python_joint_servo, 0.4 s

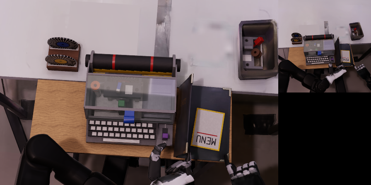R joints 8 -37 25 10 -83 4 -59, 321 -296 -16, 70 47 -54, 33 45 83, 53, tips -29 84 163, -32 154 177, -34 100 113, -51 109 108, -69 116 101. L joints -68 11 -99 -25 115 -9 -58, 338 -122 136, 100 -3 -4, -4 -96 -26, 53, tips -11 100 154, -11 177 147, 8 124 97, 22 122 94, 44 125 93. Camera 157 -28 1267, 28 -1 -96, -2 -100 0
right.servo_j([0.137, -0.652, 0.441, 0.180, -1.450, 0.070, -1.036])
right.gripper.move(0.053)
right.move_thumb(-0.029, 0.084, 0.163)
right.move_index(-0.032, 0.154, 0.177)
right.move_middle(-0.034, 0.100, 0.113)
right.move_ring(-0.051, 0.109, 0.108)
right.move_little(-0.069, 0.116, 0.101)
left.servo_j([-1.183, 0.198, -1.728, -0.443, 2.014, -0.158, -1.006])
left.gripper.move(0.053)
left.move_thumb(-0.011, 0.100, 0.154)
left.move_index(-0.011, 0.177, 0.147)
left.move_middle(0.008, 0.124, 0.097)
left.move_ring(0.022, 0.122, 0.094)
left.move_little(0.044, 0.125, 0.093)

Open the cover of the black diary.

right.servo_j([0.145, -0.648, 0.428, 0.172, -1.462, 0.049, -1.004])
right.gripper.move(0.059)
right.move_thumb(-0.029, 0.085, 0.163)
right.move_index(-0.032, 0.153, 0.177)
left.servo_j([-1.179, 0.240, -1.743, -0.481, 2.034, -0.154, -1.014])
left.gripper.move(0.059)
